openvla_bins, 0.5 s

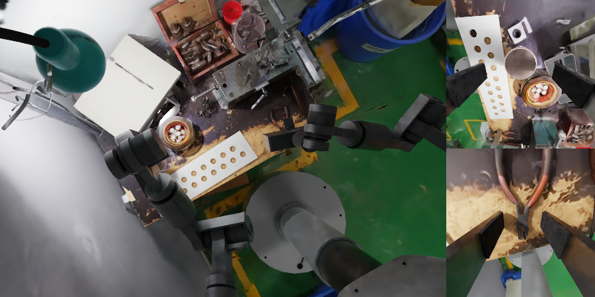R 200 -50 1010, -4 -13 99, 98 -20 1, 48. L -200 43 896, 0 4 100, -49 -87 4, 92. Camera 1025, 0 -3 -100

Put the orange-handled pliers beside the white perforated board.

128 128 131 128 128 128 17 128 128 128 128 128 128 250
